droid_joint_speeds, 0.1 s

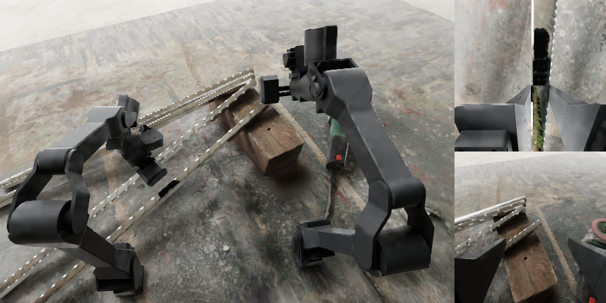R joints 0 70 73 -44 1 0, 352 -229 282, 77 -1 -64, 0 -100 1, 86. L joints -7 92 63 -56 5 47, 288 182 73, 8 -9 -99, -80 -60 -1, 18. Camera -118 3 709, 56 -9 -82, -14 -99 1

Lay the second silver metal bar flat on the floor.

[0.00, 0.00, 0.00, 0.00, 0.00, 0.00, 0.00, 0.00, 0.00, 0.00, 0.00, 0.00, 0.00, 1.00]
